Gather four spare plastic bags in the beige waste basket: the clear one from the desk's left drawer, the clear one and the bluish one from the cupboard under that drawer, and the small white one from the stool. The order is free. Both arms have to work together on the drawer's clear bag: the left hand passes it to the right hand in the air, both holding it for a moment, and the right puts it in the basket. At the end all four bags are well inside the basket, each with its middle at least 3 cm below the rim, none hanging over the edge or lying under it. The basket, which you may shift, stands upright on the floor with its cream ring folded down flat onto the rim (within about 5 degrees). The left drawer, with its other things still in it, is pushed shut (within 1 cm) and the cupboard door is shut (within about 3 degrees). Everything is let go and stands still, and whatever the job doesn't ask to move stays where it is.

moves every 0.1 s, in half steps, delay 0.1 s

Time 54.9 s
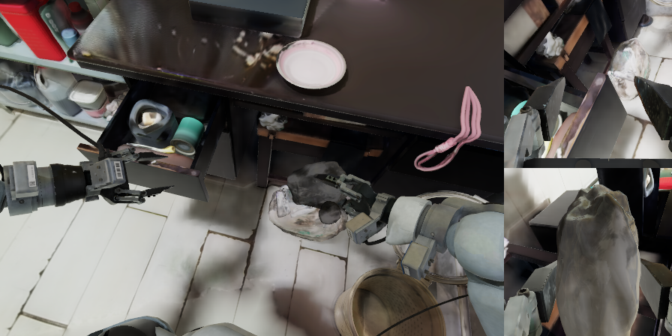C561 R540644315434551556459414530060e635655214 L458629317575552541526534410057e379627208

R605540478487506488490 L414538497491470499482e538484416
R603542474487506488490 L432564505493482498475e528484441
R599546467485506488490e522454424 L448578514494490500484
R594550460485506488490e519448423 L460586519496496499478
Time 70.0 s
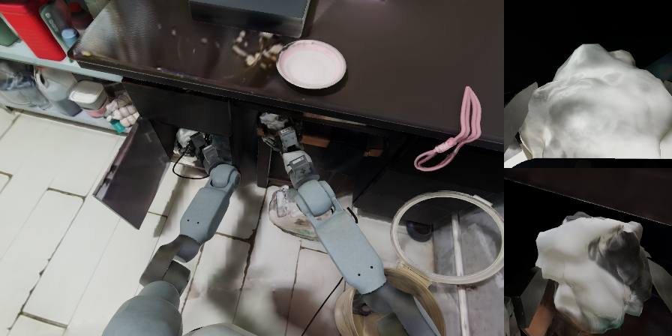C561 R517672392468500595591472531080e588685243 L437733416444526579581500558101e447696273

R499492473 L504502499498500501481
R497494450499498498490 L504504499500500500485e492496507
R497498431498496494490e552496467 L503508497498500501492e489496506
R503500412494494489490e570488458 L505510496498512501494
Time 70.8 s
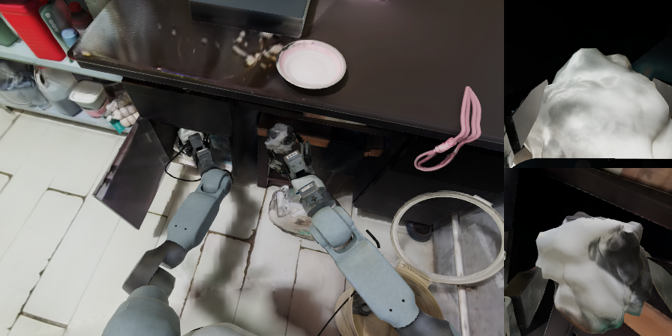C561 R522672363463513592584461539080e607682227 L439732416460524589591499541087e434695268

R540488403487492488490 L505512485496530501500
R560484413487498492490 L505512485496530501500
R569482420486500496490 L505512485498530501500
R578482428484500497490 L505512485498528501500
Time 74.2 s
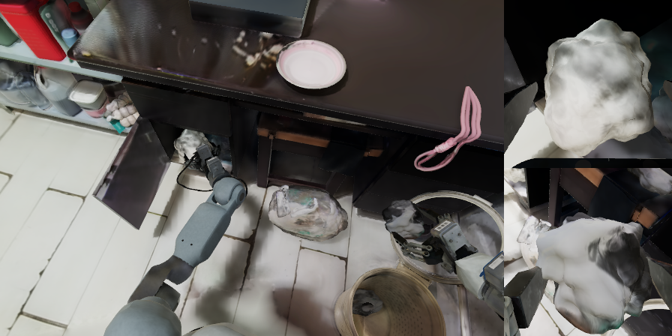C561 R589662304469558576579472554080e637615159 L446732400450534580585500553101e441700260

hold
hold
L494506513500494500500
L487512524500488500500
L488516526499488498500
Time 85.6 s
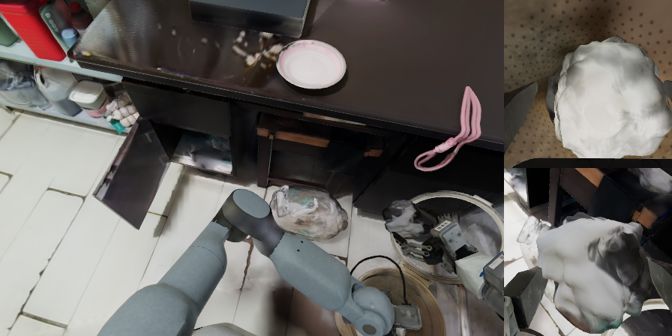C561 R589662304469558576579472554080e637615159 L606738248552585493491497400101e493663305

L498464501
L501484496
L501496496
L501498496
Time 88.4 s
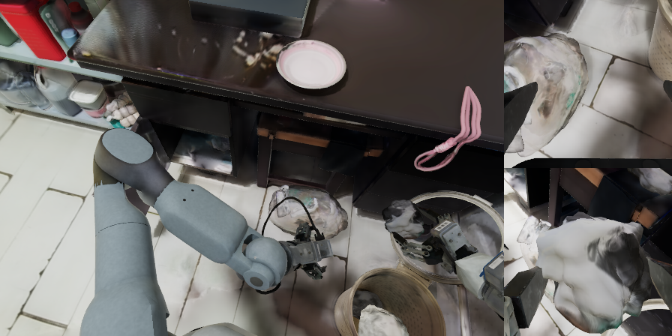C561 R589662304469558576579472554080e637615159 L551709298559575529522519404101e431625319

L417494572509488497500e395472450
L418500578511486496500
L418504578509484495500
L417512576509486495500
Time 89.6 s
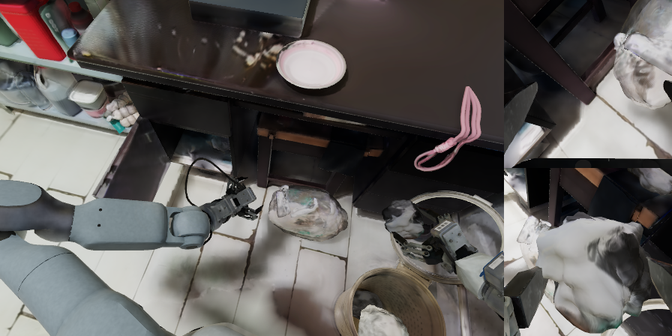C561 R589662304469558576579472554080e637615159 L504716346554559560550534421101e389620289

L416542585510484499500
L417546583510484499500
L419544582510486499500
L419544582510486499500
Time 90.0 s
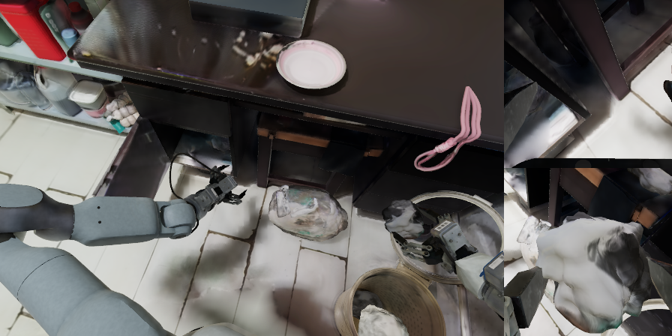C561 R589662304469558576579472554080e637615159 L490722363550552569560537429101e389622288

L417544583510486499500
L417546583508486499500e510528511
L415544583508486499500e513532512
L418540586509486497500
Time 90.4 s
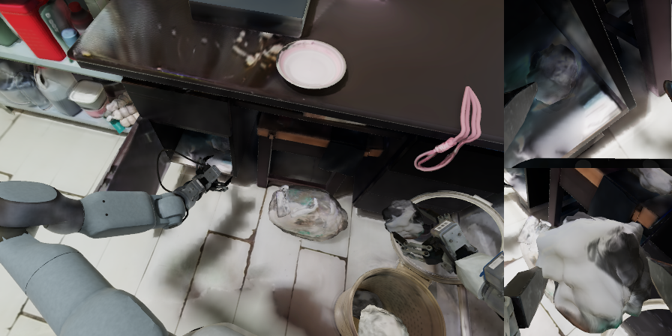C561 R589662304469558576579472554080e637615159 L473731381544545578568540439101e393627292

L422542585510486499500
L452546591508490499500
L481548596506494500500
L492526562
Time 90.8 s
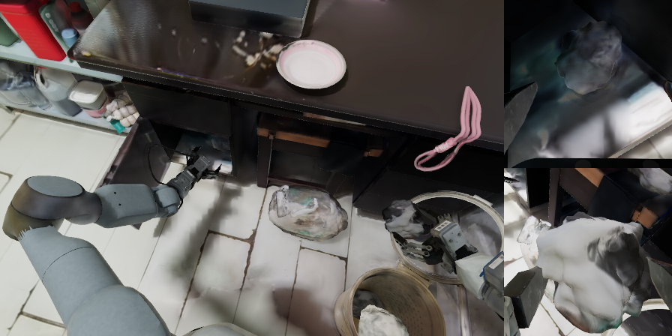C561 R589662304469558576579472554080e637615159 L464738396540540583573540445101e398632297

L487508524e504516501
L490504501e493506492
L496502499
hold
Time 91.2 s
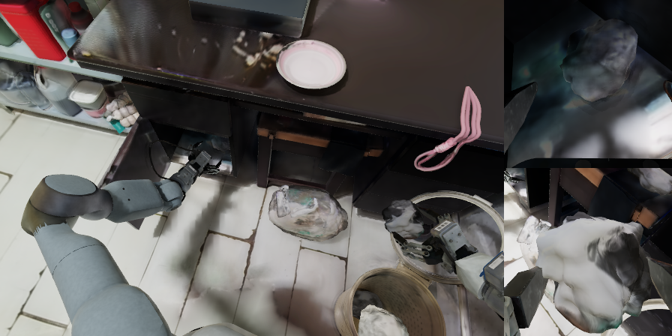C561 R589662304469558576579472554080e637615159 L464740402539539584574541446101e401636299

L498502501
L498502501
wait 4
L510514522498496501500
L520526544498494501500
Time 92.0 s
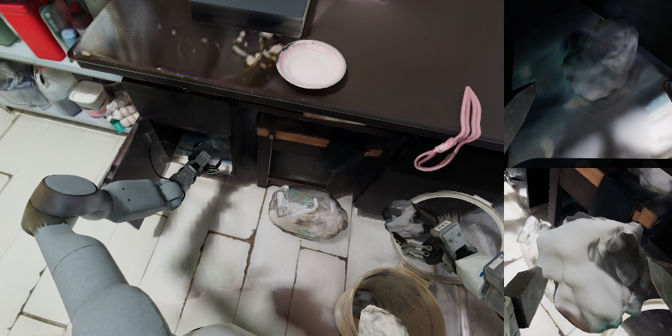C561 R589662304469558576579472554080e637615159 L463742403537540584574542447101e404638301

L532528554502494499500
L524530555503492501500
L519532553501492502500
L518528555500494500500
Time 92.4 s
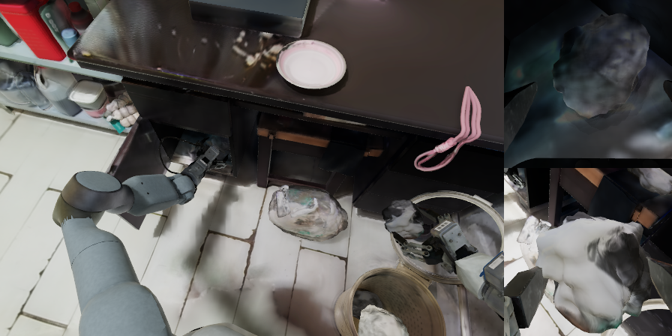C561 R589662304469558576579472554080e637615159 L469747412534539585576542450101e412644305

L512522547
L507516538e529532503
L505514532e523530500
L505514532
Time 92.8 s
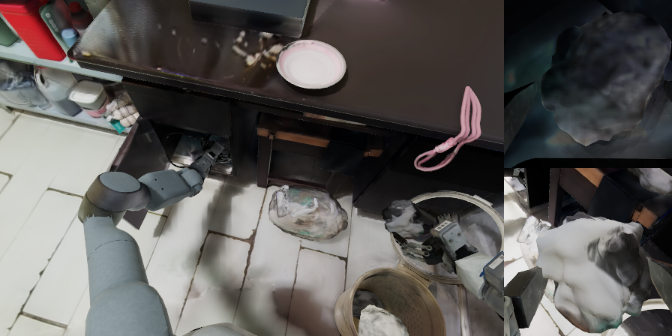C561 R589662304469558576579472554080e637615159 L473752421533539586577542451101e421651308

L507512531
L505512532
L502508518
L498502507
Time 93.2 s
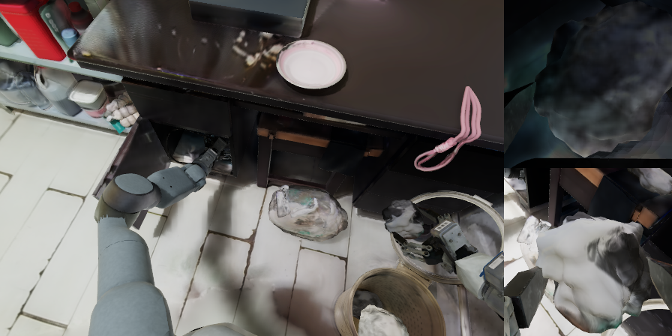C561 R589662304469558576579472554080e637615159 L475755427533539586577542451101e425655308

L498500501500500500460
L500500500500500500460
L500502500500500500468
L500502500500500500468
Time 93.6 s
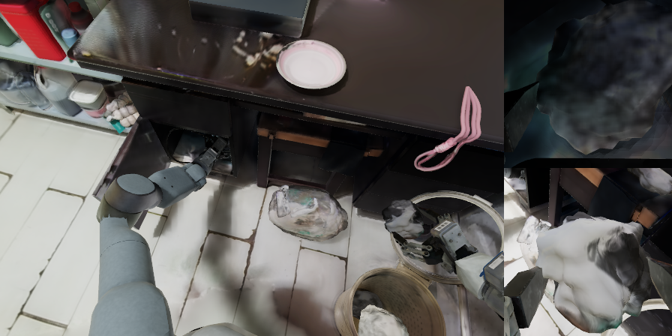C561 R589662304469558576579472554080e637615159 L474754427533539586577542452093e426655309

L500500500500500500468
L499488498
L497476497
L497466497
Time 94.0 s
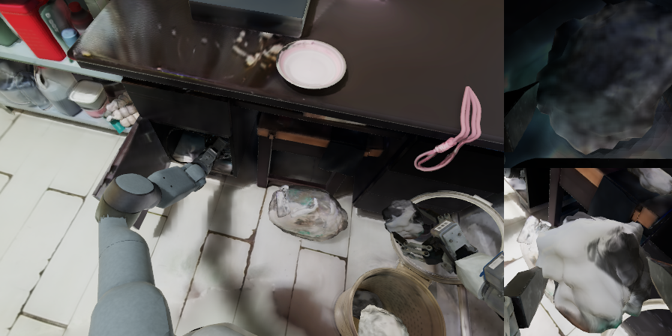C561 R589662304469558576579472554080e637615159 L474754426533539586577542452093e425655308

L499464496
L503478497
L506492498
L504498501
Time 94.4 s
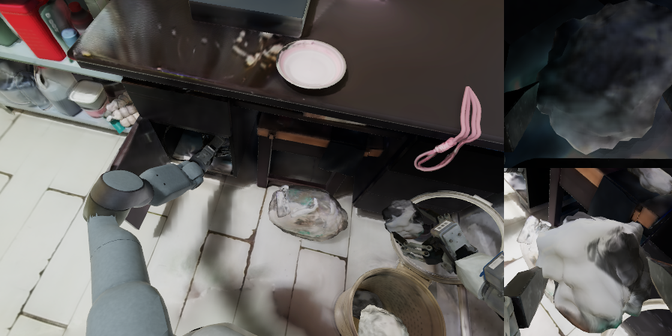C561 R589662304469558576579472554080e637615159 L473749426533539586577542452093e421650308

L503496501
L501496502
L503496501
hold
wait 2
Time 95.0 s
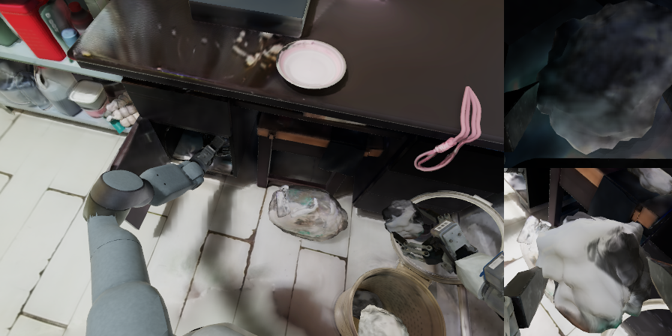C561 R589662304469558576579472554080e637615159 L473749426533539586577542451093e419649308

hold
L486488460497500499490
L474478420495500498490
L472478397492502496490
L486478395492504494490
L488476396491504493490
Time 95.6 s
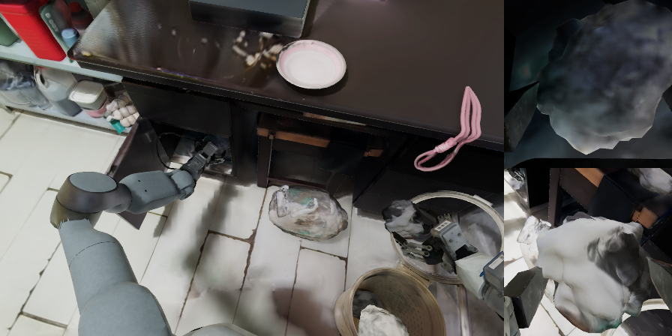C561 R589662304469558576579472554080e637615159 L466744412533541585577540451093e407642302

L480474397492504494490e428464441
L480474397494504496490e433464437
L478474397494502494490
L483476393492504494490
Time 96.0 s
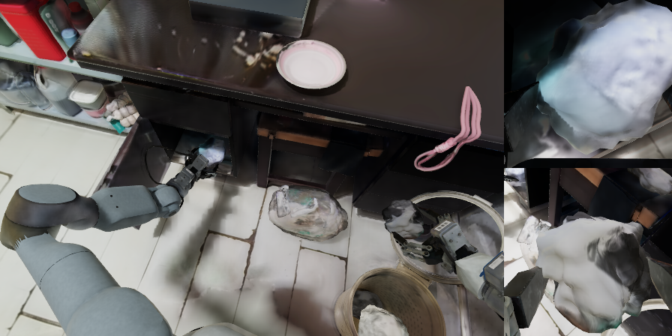C561 R589662304469558576579472554080e637615159 L460737389536544582577535447093e392632290

L484474395492504494490
L509470395490506495490
L531464396488510496490
L566458411488514496490
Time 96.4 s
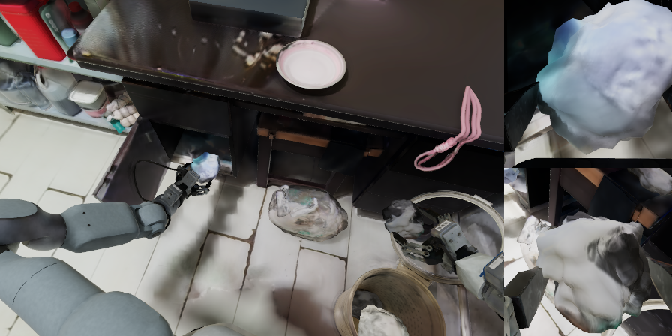C561 R589662304469558576579472554080e637615159 L458732371539548578576531443093e385624281

L585454427488514496490
L601450438489516493490
L601448443490516495490
L599452445489516498490
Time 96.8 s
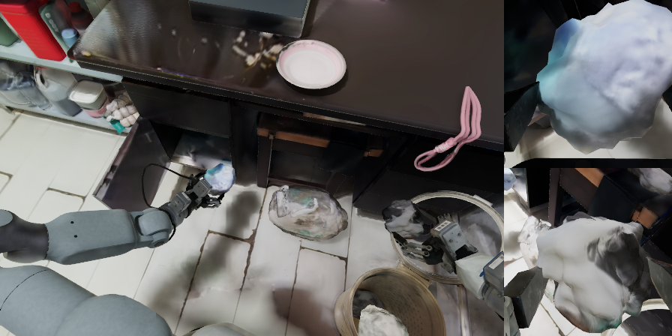C561 R589662304469558576579472554080e637615159 L476723355549555568569524432093e381619275

L601450445488516496490
L601450445490516495490
L601450445490516495490
L603450442488516496490
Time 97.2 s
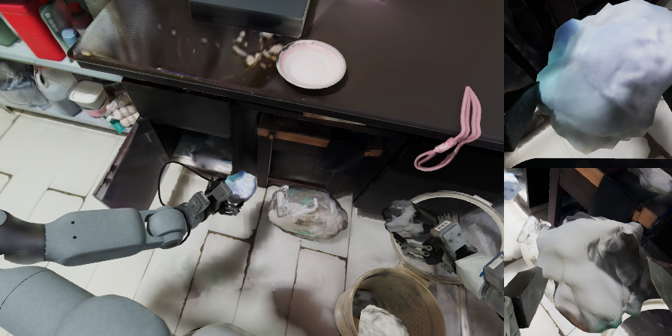C561 R589662304469558576579472554080e637615159 L493716345555559559563518424093e382619275

L603450442490516495490
L604452440490516495490
L601458438490516497490
L601462437492516496490e530546542
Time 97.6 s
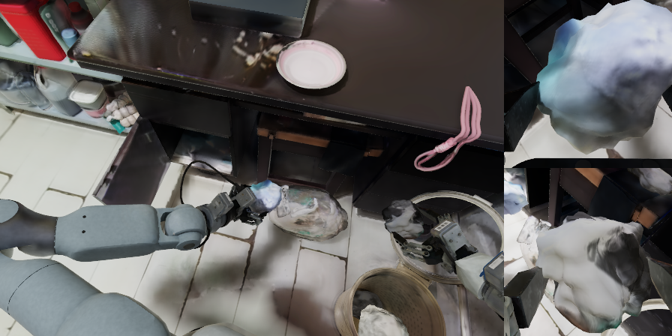C561 R589662304469558576579472554080e637615159 L515707332562563546553509416093e386624283

L597468433492514496490e538554546
L595478428490512497490
L596482425490512497490
L596486423492510496490
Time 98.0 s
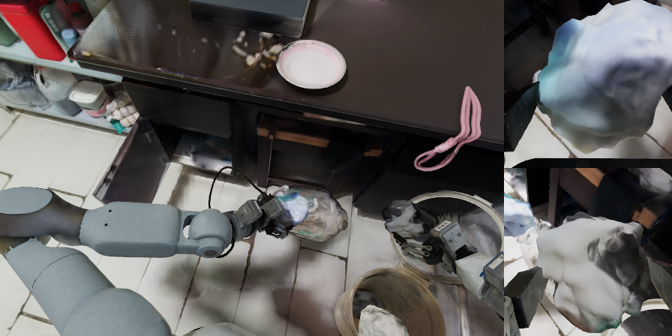C561 R589662304469558576579472554080e637615159 L531703320566565538547504412093e394633292

L594490424493510498490
L592496418493510498490
L591500421495510498490
L587506418493510498490
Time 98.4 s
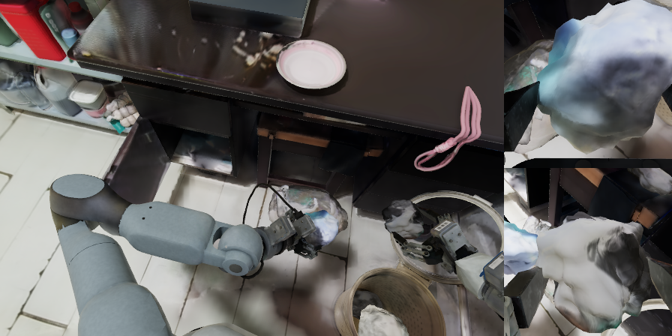C561 R589662304469558576579472554080e637615159 L553701303569565530540500409093e414646305

L586510420491508499490
L586510420492508501490
L586512420494508500490
L587510422494506500490
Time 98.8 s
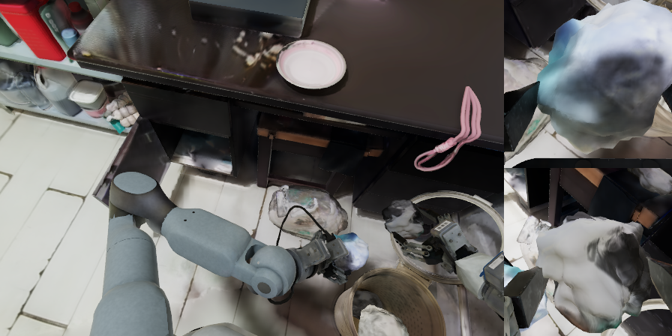C561 R589662304469558576579472554080e637615159 L571701286572566524535496406093e437657311

L585514423492506501490e622530508
L585510423493508498490e618520504
L585510427496506499490
L586512427494506502490
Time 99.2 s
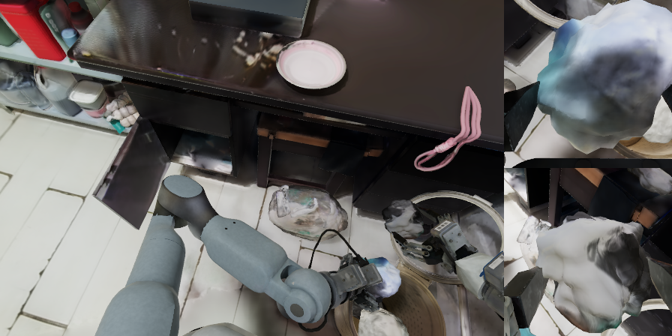C561 R589662304469558576579472554080e637615159 L588703270573566517530491405093e461664311

L588514424494506500490
L578538440495506504490
L572560451494504508490e584508472
L552584484495500515490e558504479
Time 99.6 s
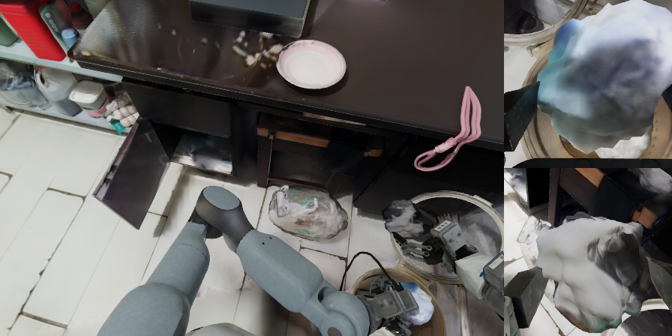C561 R589662304469558576579472554080e637615159 L603707258573568511526488404093e478668307

L536598504497500516490
L523606522498498518490
L517608517498498518490
L517606517498498518490
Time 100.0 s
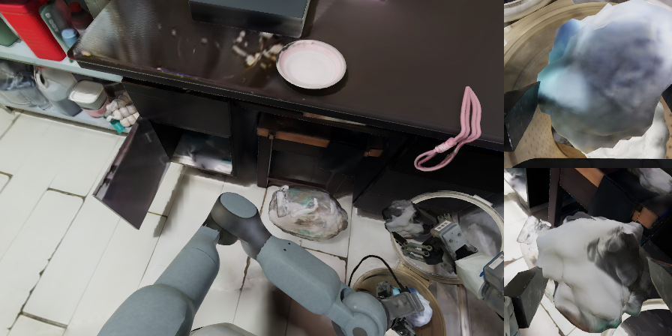C561 R589662304469558576579472554080e637615159 L610725258565575509527488404093e487669303

L517608517498500518490
L509564514500498511490
L501524510
L501502497
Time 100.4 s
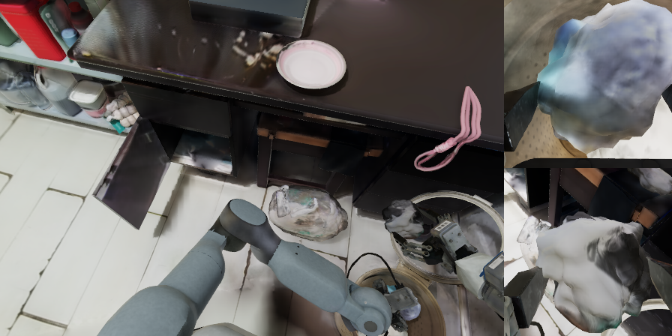C561 R589662304469558576579472554080e637615159 L612741260558581509528491405093e491671300

hold
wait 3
L502508499
L502512499
L500512500
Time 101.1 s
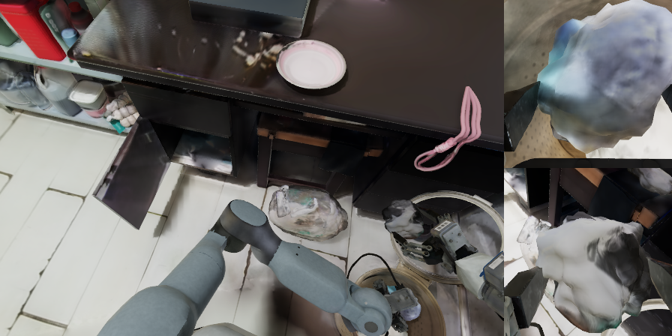C561 R589662304469558576579472554080e637615159 L613742260558581509528490405093e491671300

L499514498
L499514498e500498500
L497512499e501496502
L500512500e501496502
